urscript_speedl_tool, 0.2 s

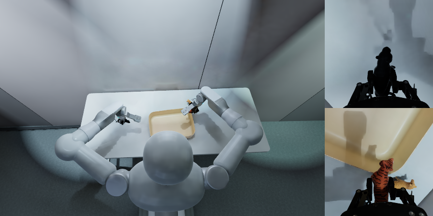R 212 1149 620, -17 98 10, -61 -18 77, 25. L -307 1173 552, -9 98 19, -14 18 -97, 26. Camera 1294, -1 87 49, 100 1 0

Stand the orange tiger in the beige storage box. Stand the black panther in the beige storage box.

speedl(in_tool([0.130, 0.021, 0.007, 0.16, 0.15, -0.35]), a=5) # right
rq_move(255) # right
speedl(in_tool([0.000, 0.000, 0.000, 0.00, 0.00, 0.00]), a=5) # left
rq_move(255) # left
